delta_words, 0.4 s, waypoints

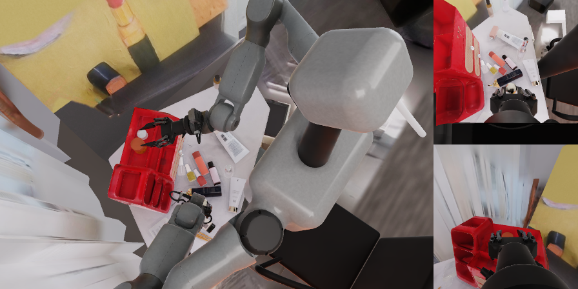R -257 1173 362, -93 35 -13, -14 0 99, 58. L -51 1347 155, 12 94 32, 94 0 -35, 39. Camera 1422, 0 96 27, 100 0 0

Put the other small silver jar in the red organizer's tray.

R right 108 up 10 away 96 tipaway 1 ccw 10 tipright 6 open 1 L left 20 up 79 away 62 cw 3 close 39
